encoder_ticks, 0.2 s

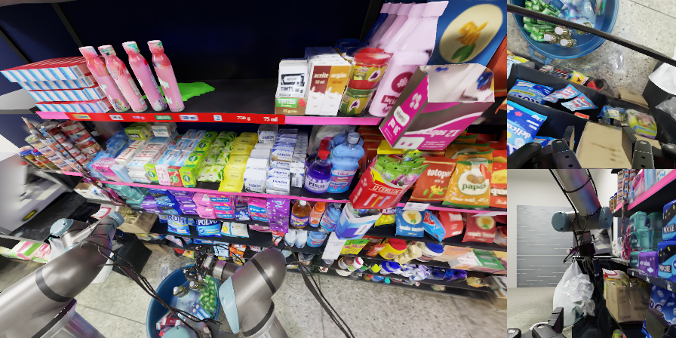R joints 136 -29 99 -250 -54 -180, 291 433 897, 14 99 0, 99 -14 0, 87. L joints 145 -51 83 -130 -103 37, 357 933 842, 26 -1 -97, -28 95 -9, 56. Camera 80 -16 1773, 69 16 -70, 15 -99 -8
3601,1722,3172,-795,1430,1,87,3697,1465,2997,566,879,2471,56

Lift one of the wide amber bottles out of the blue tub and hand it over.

3601,1722,3172,-795,1430,1,88,3687,1604,2988,454,907,2416,56
